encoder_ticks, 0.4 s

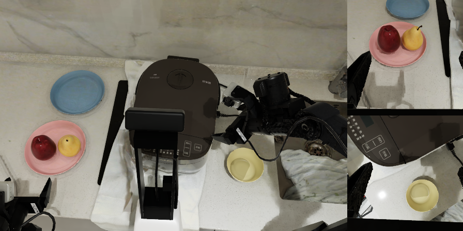R joints 34 71 -69 35 4 -21, 276 -168 311, 39 50 -77, 79 -62 0, 99. L joints 1 0 0 1 1 -2, 137 339 214, 94 3 -33, 4 -100 2, 101. Camera -104 -43 978, 51 2 -86, 4 -100 0
2437,2857,1260,2448,2095,1807,99,2063,2047,2047,2060,2064,2031,101

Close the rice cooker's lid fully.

done
